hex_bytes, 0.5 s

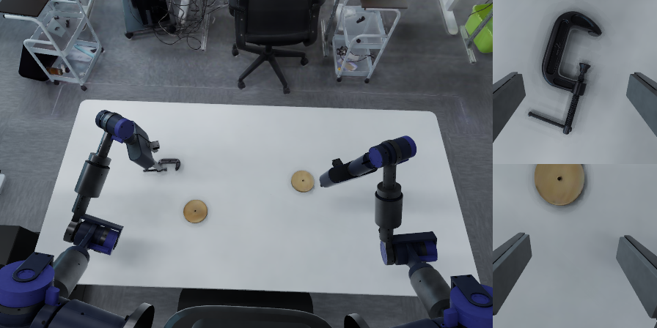R 308 1055 449, -13 97 19, 94 6 32, 62. L -327 1149 578, 28 96 6, 33 -4 -94, 74. Camera 1236, 1 90 44, 100 -1 0

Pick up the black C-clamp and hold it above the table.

88675D80280482A78E53589978A8697BA83792D325
